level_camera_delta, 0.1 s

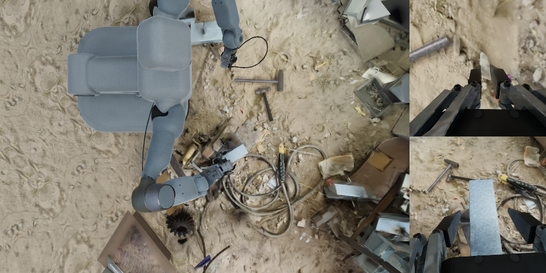R 108 1639 -173, 55 77 33, 51 0 -86, 75. L 103 1962 341, -4 96 -29, -91 9 40, 14. Camera 2022, -2 100 -4, 100 2 0

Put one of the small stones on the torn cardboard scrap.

R500500500500500500501 L494497537496471499486
